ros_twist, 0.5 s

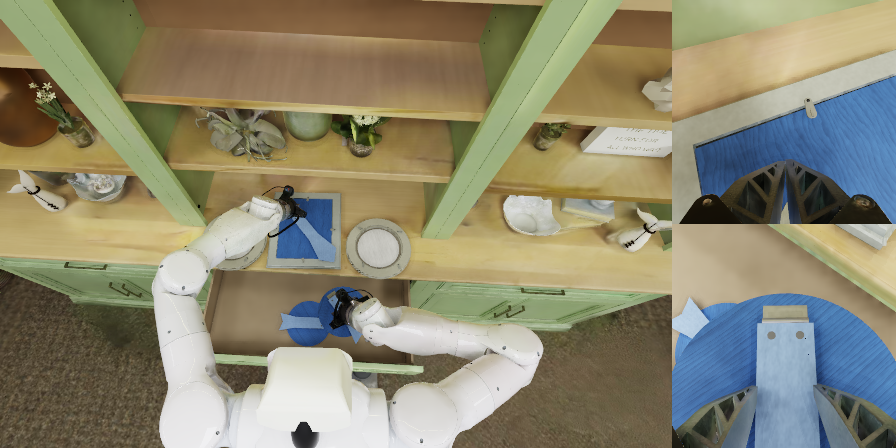R 306 -65 214, 32 26 -91, 63 -78 0, 39. L 680 126 240, 58 -21 -79, -35 -94 -1, 0. Camera 41 -38 1353, 46 1 -89, 4 -100 1

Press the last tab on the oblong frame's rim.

right_twist: {linear: {x: 0.040, y: -0.059, z: 0.050}, angular: {x: 0.00, y: -0.01, z: -0.24}}
right_gripper: {position: 0.026}
left_twist: {linear: {x: -0.105, y: 0.104, z: -0.008}, angular: {x: 0.05, y: 0.09, z: -0.43}}
left_gripper: {position: 0.000}
